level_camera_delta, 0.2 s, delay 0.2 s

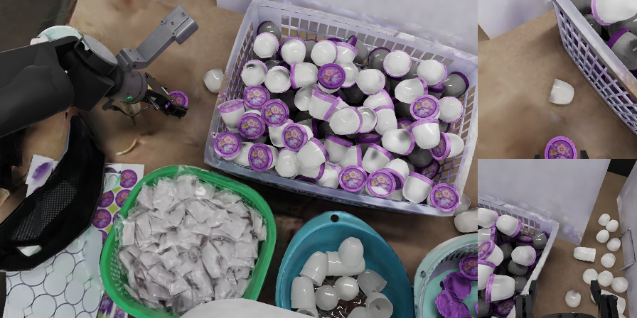R 455 679 265, 0 57 82, 100 -4 3, 70. L -131 837 415, 32 91 28, 66 0 -75, 55. Camera 900, 0 94 33, 100 0 0

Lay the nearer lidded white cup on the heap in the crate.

L503510502500500500501
